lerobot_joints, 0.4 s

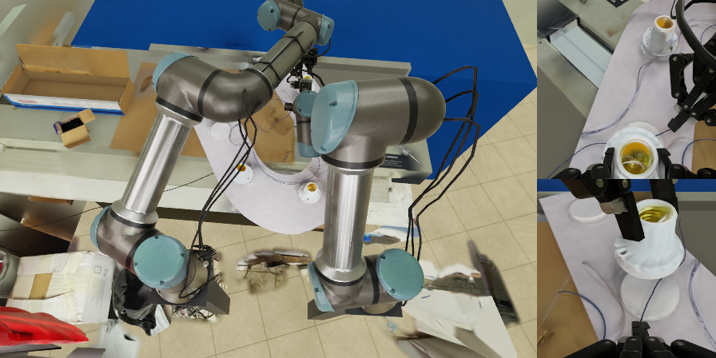R joints 100 -58 119 -188 -97 190, 631 -69 39, 61 -2 -79, -4 -100 0, 1. L joints 62 -33 40 -87 -114 -68, 719 -80 108, -33 -29 -90, -67 74 1, 43. Camera -144 39 942, 46 0 -89, 5 -100 2
{"right_j1.pos": 99.7, "right_j2.pos": -58.1, "right_j3.pos": 118.6, "right_j4.pos": -187.6, "right_j5.pos": -97.0, "right_j6.pos": 189.6, "right_grip.pos": 1, "left_j1.pos": 61.8, "left_j2.pos": -33.3, "left_j3.pos": 39.5, "left_j4.pos": -86.6, "left_j5.pos": -114.5, "left_j6.pos": -68.5, "left_grip.pos": 49}

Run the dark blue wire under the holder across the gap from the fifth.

{"right_j1.pos": 99.9, "right_j2.pos": -57.8, "right_j3.pos": 118.2, "right_j4.pos": -187.5, "right_j5.pos": -97.1, "right_j6.pos": 189.7, "right_grip.pos": 0, "left_j1.pos": 61.0, "left_j2.pos": -35.4, "left_j3.pos": 46.0, "left_j4.pos": -91.5, "left_j5.pos": -114.6, "left_j6.pos": -69.3, "left_grip.pos": 4}
